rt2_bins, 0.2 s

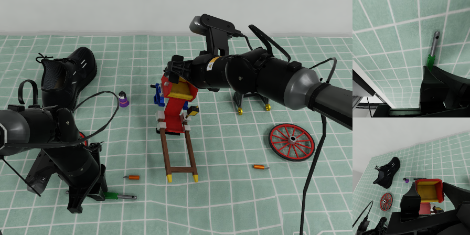R 483 28 153, 64 45 -62, 19 -88 -44, 72. L 262 209 21, -7 -18 -98, 99 -9 -6, 11. Camera 12 52 577, 63 -1 -77, -1 -100 1

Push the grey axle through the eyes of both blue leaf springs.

0 128 128 128 128 128 128 174 128 128 123 128 128 128 255
